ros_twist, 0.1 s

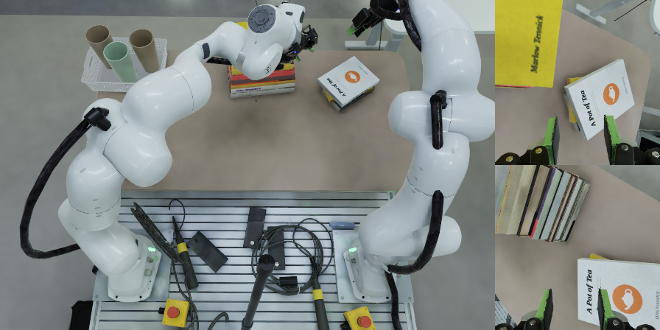R 664 -332 243, -7 56 -83, 48 -71 -52, 46. L 575 -162 245, 41 -42 -81, 25 -80 55, 45. Camera -215 16 1171, 40 0 -92, 0 -100 0

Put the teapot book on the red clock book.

right_twist: {linear: {x: -0.003, y: -0.102, z: -0.071}, angular: {x: 0.00, y: -0.11, z: 0.16}}
right_gripper: {position: 0.046}
left_twist: {linear: {x: -0.028, y: -0.124, z: -0.070}, angular: {x: 0.06, y: -0.01, z: 0.15}}
left_gripper: {position: 0.046}
